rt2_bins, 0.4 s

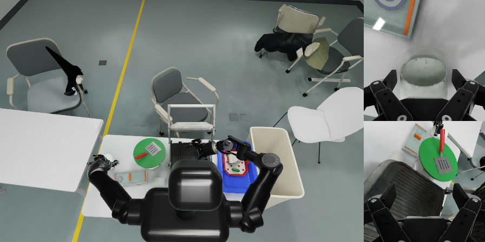R 363 -17 314, -1 78 -62, 77 41 50, 86. L 339 540 39, 26 14 -96, -48 87 0, 87. Camera -135 25 1423, 55 2 -84, 7 -100 2

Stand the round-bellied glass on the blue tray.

0 128 128 128 128 128 128 1 130 129 123 129 128 128 119
